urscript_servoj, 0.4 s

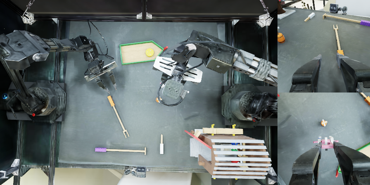R joints -25 3 0 25 88 -96, 70 -95 239, -40 14 -91, 33 94 0, 20. L joints 48 31 33 114 -87 -24, 61 142 65, -86 -46 -23, -47 88 0, 27. Camera -6 -1 870, 7 2 -100, 2 -100 -2
servoj([-0.4315, 0.0600, 0.0031, 0.4443, 1.5382, -1.6741]) # right
rq_move(173) # right
servoj([0.8390, 0.5434, 0.5778, 1.9811, -1.5106, -0.4249]) # left
rq_move(142) # left

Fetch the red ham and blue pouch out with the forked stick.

servoj([-0.4318, 0.0296, 0.0233, 0.4252, 1.6358, -1.8457]) # right
rq_move(253) # right
servoj([0.8590, 0.5516, 0.6542, 2.0302, -1.4690, -0.3549]) # left
rq_move(141) # left
